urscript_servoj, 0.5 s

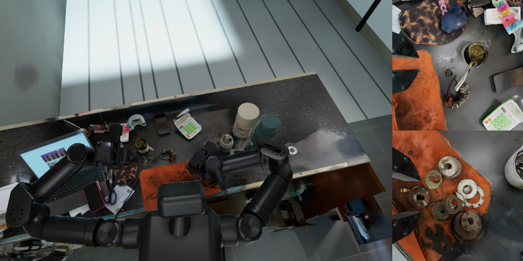R joints 86 -139 -72 -138 -175 -42 -74, 308 -74 46, -1 0 -100, -57 -82 0, 49. L joints 82 96 98 -130 173 44 77, 343 237 205, 25 -17 -95, -5 -98 17, 18. Camera -93 -48 1276, 48 -2 -87, -3 -100 0
servoj([1.5000, -2.4336, -1.2639, -2.4045, -3.0534, -0.7374, -1.2919]) # right
rq_move(134) # right
servoj([1.4225, 1.6816, 1.7119, -2.2620, 3.0281, 0.7679, 1.3440]) # left
rq_move(210) # left

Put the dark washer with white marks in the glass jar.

servoj([1.5956, -2.4246, -1.2847, -2.3848, -2.9538, -0.7298, -1.3224]) # right
rq_move(136) # right
servoj([1.4207, 1.6794, 1.7124, -2.2629, 3.0295, 0.7671, 1.3440]) # left
rq_move(211) # left
